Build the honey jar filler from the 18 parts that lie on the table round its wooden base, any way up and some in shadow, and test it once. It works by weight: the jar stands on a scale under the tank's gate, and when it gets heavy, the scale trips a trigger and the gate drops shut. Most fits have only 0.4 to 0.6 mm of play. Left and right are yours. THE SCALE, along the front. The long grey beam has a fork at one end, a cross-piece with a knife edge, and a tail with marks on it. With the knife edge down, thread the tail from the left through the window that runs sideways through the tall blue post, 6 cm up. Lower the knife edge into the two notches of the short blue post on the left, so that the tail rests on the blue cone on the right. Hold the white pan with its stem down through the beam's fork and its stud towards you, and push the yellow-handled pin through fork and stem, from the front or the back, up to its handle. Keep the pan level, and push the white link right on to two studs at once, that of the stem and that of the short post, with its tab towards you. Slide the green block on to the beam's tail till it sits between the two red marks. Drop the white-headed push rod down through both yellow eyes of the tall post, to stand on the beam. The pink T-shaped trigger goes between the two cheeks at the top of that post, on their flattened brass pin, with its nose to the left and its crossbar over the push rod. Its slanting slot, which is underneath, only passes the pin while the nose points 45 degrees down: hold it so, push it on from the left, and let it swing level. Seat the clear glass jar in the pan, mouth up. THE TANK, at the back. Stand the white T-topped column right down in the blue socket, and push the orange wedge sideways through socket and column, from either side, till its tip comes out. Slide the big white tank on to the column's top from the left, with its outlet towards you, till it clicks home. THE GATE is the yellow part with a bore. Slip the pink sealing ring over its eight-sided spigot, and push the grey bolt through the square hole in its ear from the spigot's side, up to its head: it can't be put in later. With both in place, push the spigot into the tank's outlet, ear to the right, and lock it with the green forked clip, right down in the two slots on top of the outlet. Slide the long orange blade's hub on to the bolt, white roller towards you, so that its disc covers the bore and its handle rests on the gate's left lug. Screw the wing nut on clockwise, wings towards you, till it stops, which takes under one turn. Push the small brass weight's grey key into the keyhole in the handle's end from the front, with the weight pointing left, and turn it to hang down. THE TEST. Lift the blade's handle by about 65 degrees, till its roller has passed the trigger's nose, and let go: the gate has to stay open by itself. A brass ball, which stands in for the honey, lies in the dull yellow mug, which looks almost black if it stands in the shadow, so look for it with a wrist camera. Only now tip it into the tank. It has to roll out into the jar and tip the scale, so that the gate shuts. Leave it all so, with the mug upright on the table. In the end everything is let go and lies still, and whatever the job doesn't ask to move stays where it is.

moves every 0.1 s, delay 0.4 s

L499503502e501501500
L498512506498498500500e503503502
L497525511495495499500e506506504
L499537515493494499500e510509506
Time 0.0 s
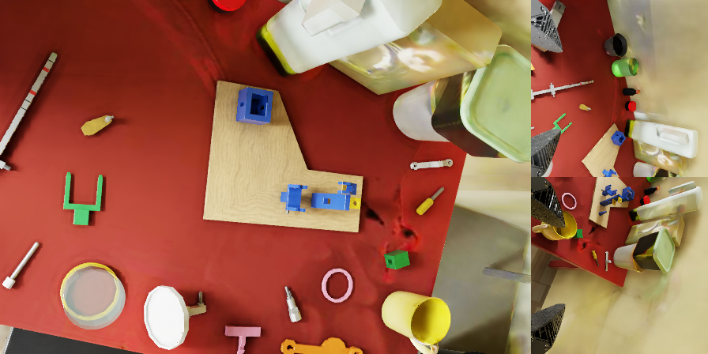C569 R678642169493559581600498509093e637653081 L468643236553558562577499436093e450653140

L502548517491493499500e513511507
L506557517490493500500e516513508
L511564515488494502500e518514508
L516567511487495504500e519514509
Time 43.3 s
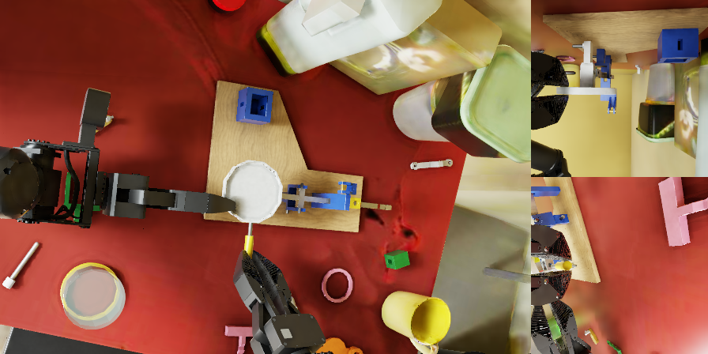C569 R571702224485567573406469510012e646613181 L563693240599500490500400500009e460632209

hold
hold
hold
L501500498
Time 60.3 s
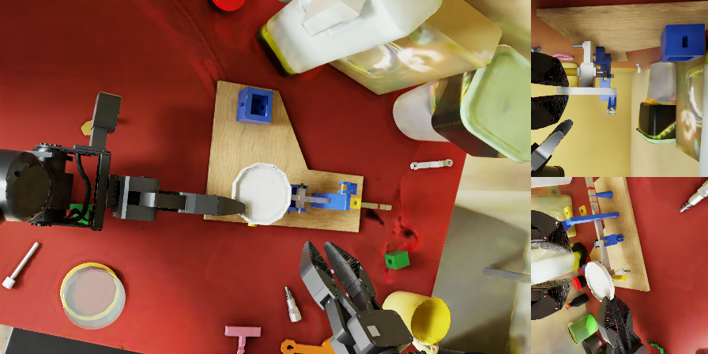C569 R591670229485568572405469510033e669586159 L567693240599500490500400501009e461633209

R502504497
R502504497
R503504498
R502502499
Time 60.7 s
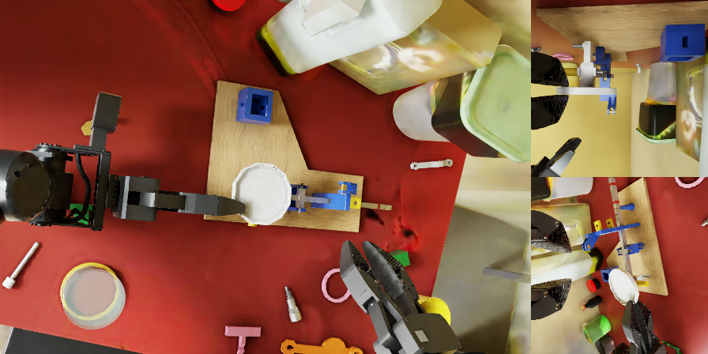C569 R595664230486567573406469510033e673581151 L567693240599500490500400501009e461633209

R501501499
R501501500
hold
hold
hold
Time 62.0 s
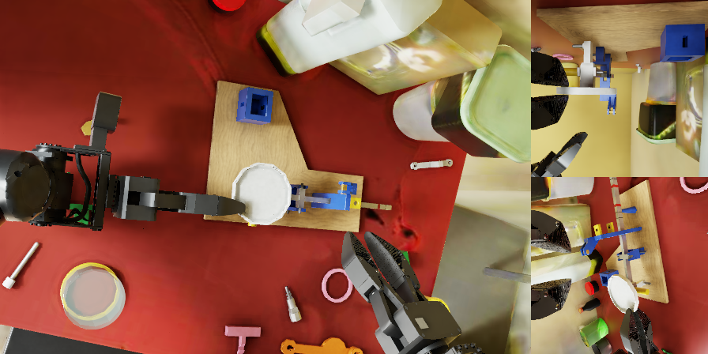C569 R599668235485567573404472506033e673581151 L567693240599500490500400501009e461633209

R555535528496494490500e497505507
R562536522494495490500e497505507
R565534516493496491500e497505506
R568531510492497492500e498505506
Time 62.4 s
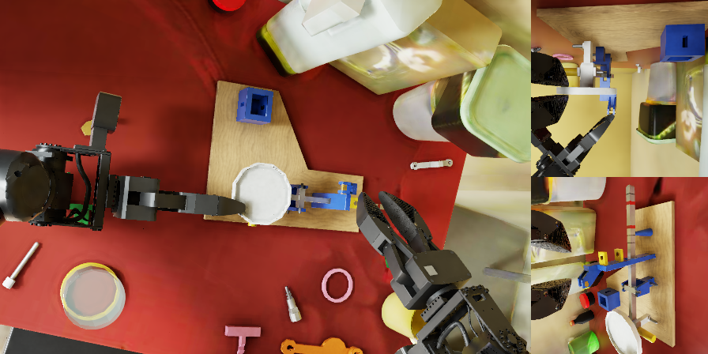C569 R616682249485570570401484495033e672583153 L567693240599500490500400501009e461633209

R566527504491498493500e498505506
R563522499491500494500e498505505
R556517496492501495500e498504505
R546513495493501497500e498504504
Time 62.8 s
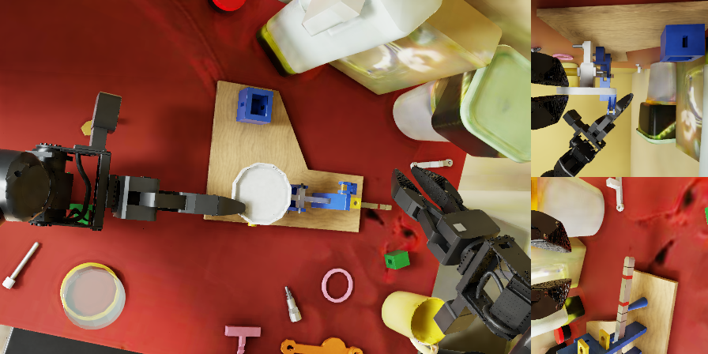C569 R638694254488577562401493490033e671584155 L567693240599500490500400501009e461633209

R534509495494501498500e498503504
R520505497497501498500e499502503
R506501500e499500502
hold
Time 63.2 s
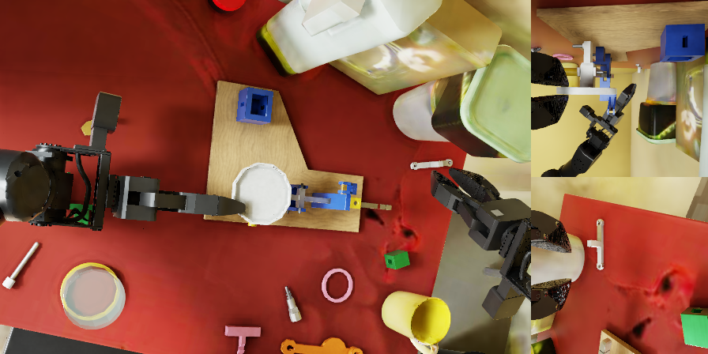C569 R661701252493585552400498490033e671586156 L567693240599500490500400501009e461633209

hold
R498499502
R498500502
hold
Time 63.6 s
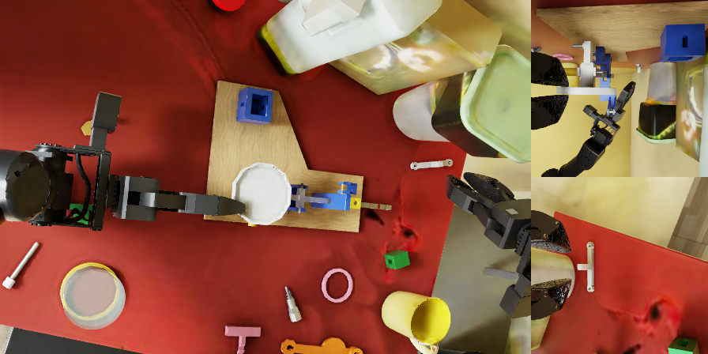C569 R666702251495587550400500491033e671587157 L567693240599500490500400501009e461633209

hold
hold
hold
R499506502
R499511503
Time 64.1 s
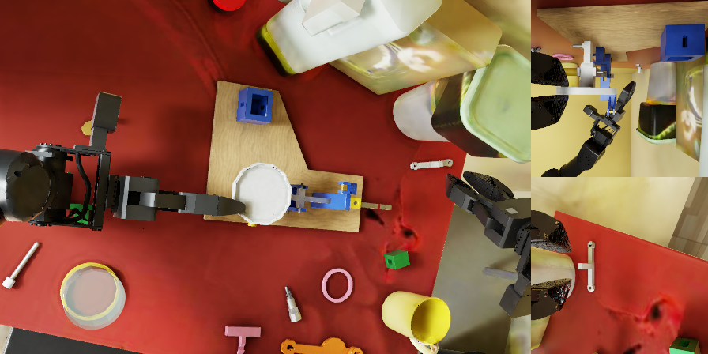C569 R666702252495586550400500491033e670587158 L567693240599500490500400501009e461633209

R498515504
R498515505
R497514506
R497509505
R496508507
R496509510
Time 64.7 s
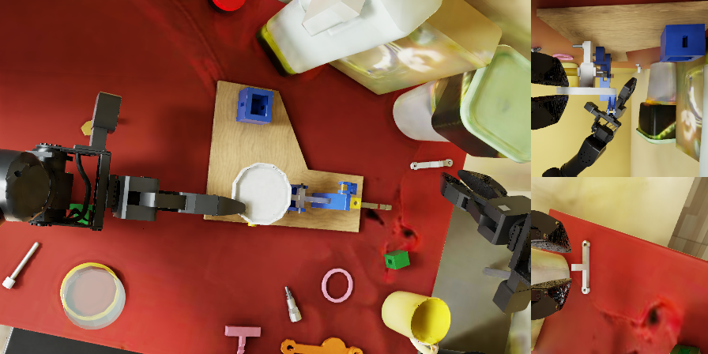C569 R666709253496587550400500491033e669590160 L567693240599500490500400501009e461633209

R496511511
R497507508
R497504506
R497503506
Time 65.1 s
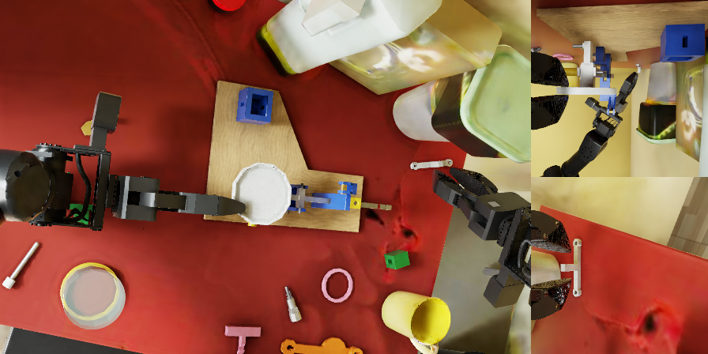C569 R666713255496587550400500491033e667593163 L567693240599500490500400501009e461633209

R497501505500500501466
R497499503500500501466
R497498503501500501475
R496498503501500501491
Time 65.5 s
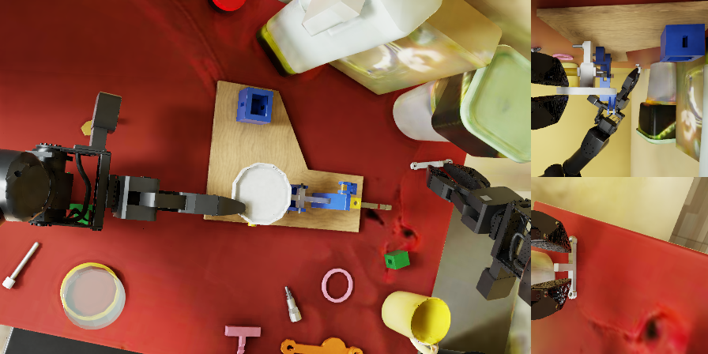C569 R666715256496587550400500491033e666595165 L567693240599500490500400501009e461633209

R497498502500500501491
R497498502500500500491
R499493502
R498487502
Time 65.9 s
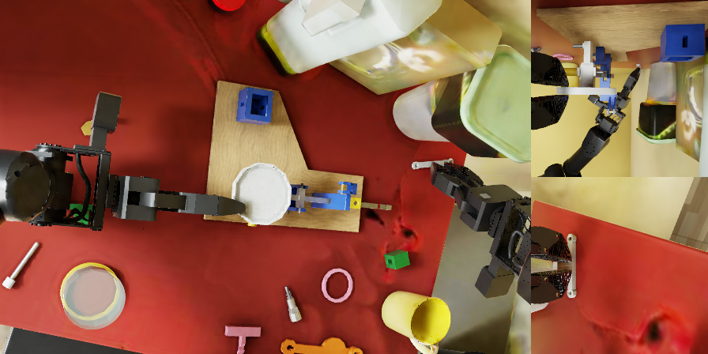C569 R666716257495587550400500491009e665596166 L567693240599500490500400501009e461633209

R500471501
R500458500
R492450494
R484449486
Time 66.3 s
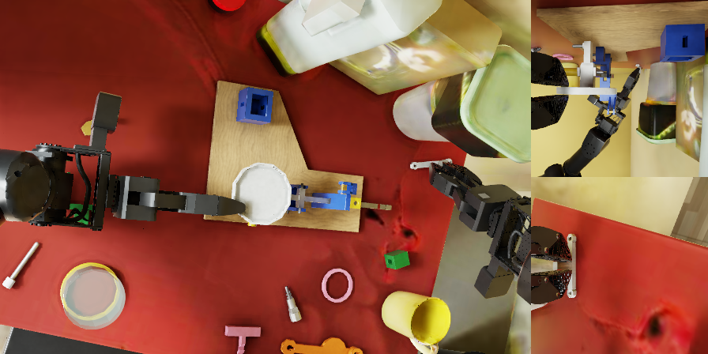C569 R665714257495587549400500491010e666593165 L567693240599500490500400501009e461633209

R478450480
R478450479
R487469488
R496488497
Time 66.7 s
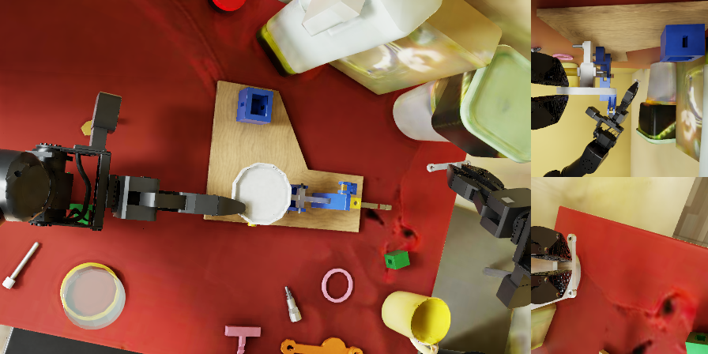C569 R660695252496587549400500491010e670583157 L567693240599500490500400501009e461633209

R502499499
R502500498
R502500498
R502501499
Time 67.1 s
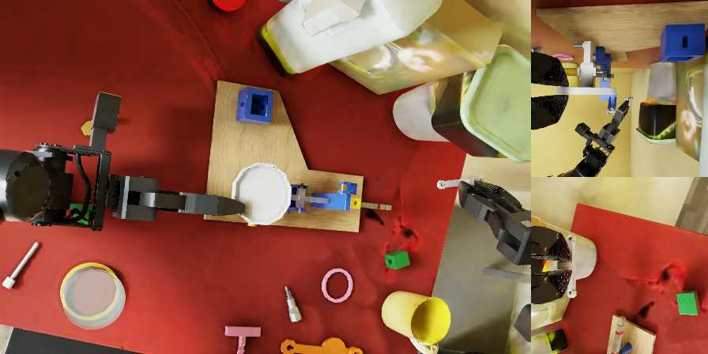C569 R655684248495587550400500491010e672576150 L567693240599500490500400501009e461633209

R502501499
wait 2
R502501497500501501491e501500498
R503503491499503504491e503500493
R502505481497506509491e506500487
R502507472496509514491e508500481
R501507466496511518491e510500474
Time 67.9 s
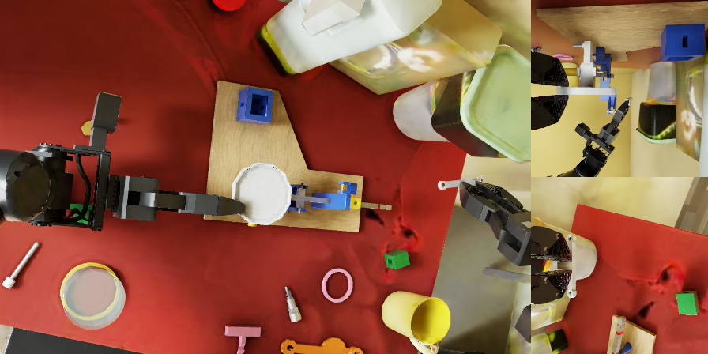C569 R656684248495587550400499492010e673576149 L567693240599500490500400501009e461633209

R499507461496514522491e511502469
R493504461497518526491e511505464
R487501463498520531491e511509460
R480495468500522535491e510514457
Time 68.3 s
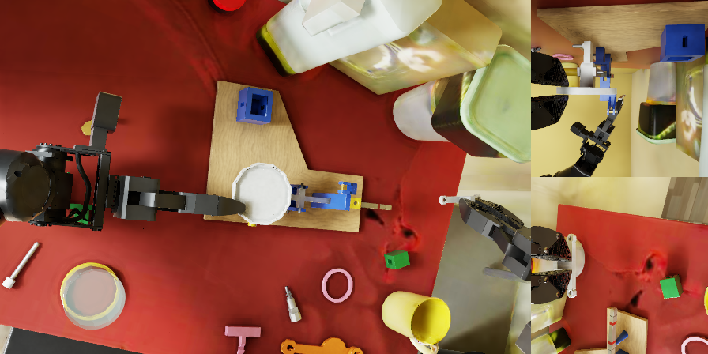C569 R656687238484587547402480503010e675577142 L567693240599500490500400501009e461633209

R478490475502525538491e508518455
R475484483505526541491e506524455
R476479491506528543491e503530457
R479476498507529544491e500535460
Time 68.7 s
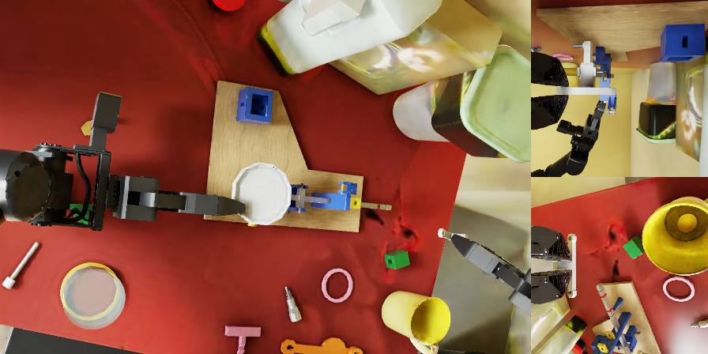C569 R650686223459573555430436532009e680582125 L567693240599500490500400501009e461633209

R483474504508530545491e497540465
R489477506508530545491e494544470
R492483507507529545491e491547477
R493491508505529544491e489550484
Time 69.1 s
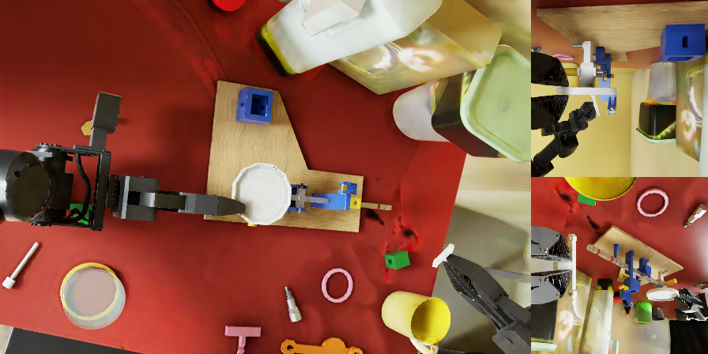C569 R642677220451541577487409540009e681592111 L567693240599500490500400501009e461633209

R491501506502527542491e487549490
R486510504500524540491e485547497
R480517503497521538491e484545503
R471523501494517535491e484541508
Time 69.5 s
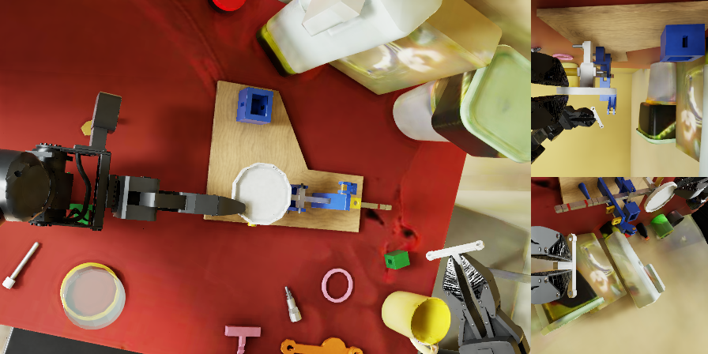C569 R640670224475506597559422520009e678610101 L567693240599500490500400501009e461633209

R465525499493514530491e484537511
R460525497492511526491e485533514
R458523496491508523491e486527514
R460520496491505519491e488522514
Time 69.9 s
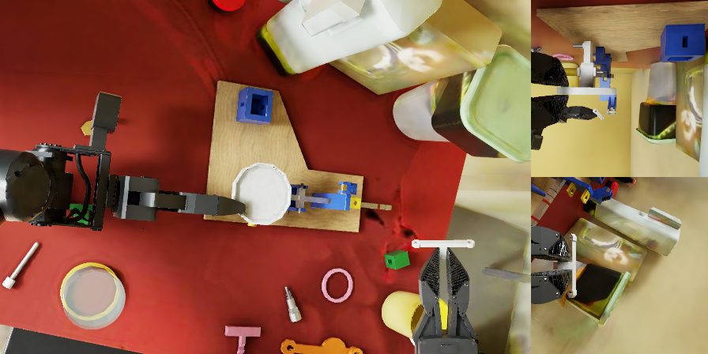C569 R632678225508506599595469494009e671629101 L567693240599500490500400501009e461633209

R465516496493503514491e490517512
R473511496495501509491e493512509
R483506497497500505491e496506505
R493502499e499502502
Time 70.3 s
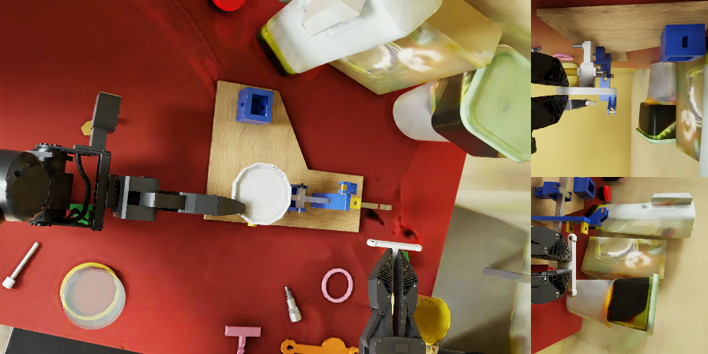C569 R619686223515521597599496485009e667639105 L567693240599500490500400501009e461633209

R498500500
hold
hold
hold
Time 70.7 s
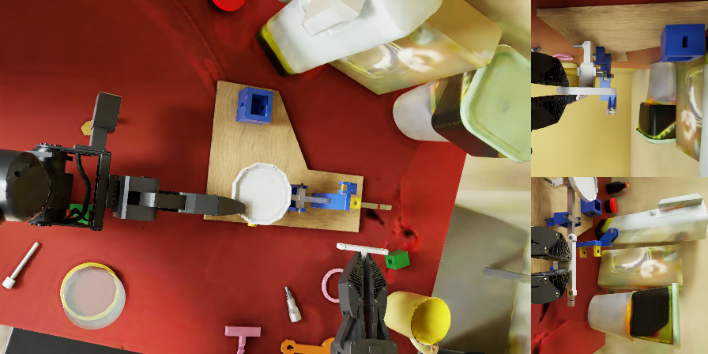C569 R612689222514527595599503484010e664643108 L567693240599500490500400501009e461633209

R496503501499501502491e499502503
R487512505497501505491e495508513
R473522510494500507491e491514527
R461529514492499508491e487516542
R451530517491497507491e484515553
R448530517491495504491e483509560
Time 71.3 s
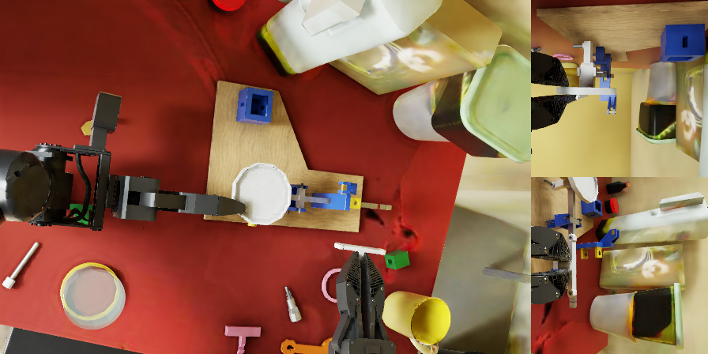C569 R610691223514529595598506483010e663644112 L567693240599500490500400501009e461633209

R453527516492494500491e483502561
R464523513493494496491e485495556
R478517511495495494491e488491545
R489509508497496495491e493492529
